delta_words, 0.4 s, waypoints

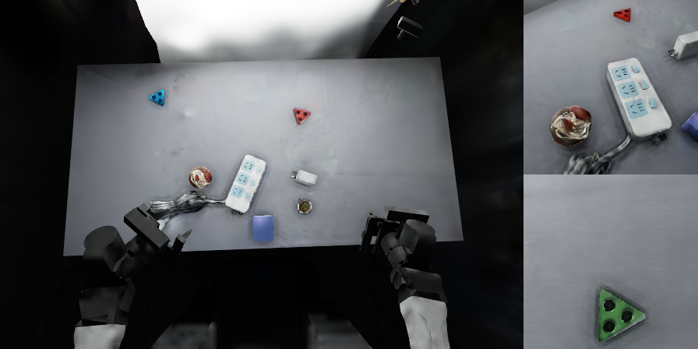R 320 845 -51, 7 88 48, 99 0 -13, 74. L -211 742 -9, 52 58 63, 77 0 -64, 74. Camera 910, 0 99 15, 100 0 0

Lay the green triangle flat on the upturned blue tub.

R right 20 down 27 away 43 tipaway 2 cw 1 L right 0 tipaway 0 close 1
